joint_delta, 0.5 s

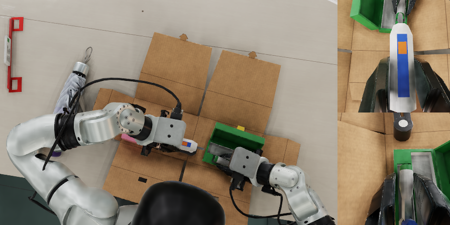R joints -26 -66 37 -24 32 17 46, 195 -65 27, 3 76 -64, 100 -4 0, 21. L joints -48 73 -34 -43 -54 53 -36, 196 47 82, 6 -69 -72, -100 -9 0, 24. Camera 77 26 922, 21 7 -98, 33 -95 0

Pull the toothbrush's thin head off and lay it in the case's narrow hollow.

R496465470478537511515499 L493491494502502507502476
